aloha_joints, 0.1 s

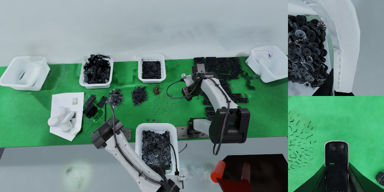R joints -1 66 44 -56 -6 -19, 210 -216 80, 20 10 -98, 33 -94 -3, 30. L joints -138 106 95 -88 -9 -48, -209 6 144, 22 -1 -97, -97 1 -22, 2. Camera -184 41 838, 46 0 -89, -3 -100 -2
[-2.413, 1.845, 1.658, -1.543, -0.162, -0.843, 0.02, -0.020, 1.150, 0.760, -0.980, -0.100, -0.339, 0.30]

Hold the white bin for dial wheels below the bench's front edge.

[-2.488, 2.045, 1.775, -1.508, -0.139, -0.963, 0.00, 0.020, 1.124, 0.824, -1.062, -0.201, -0.614, 0.26]
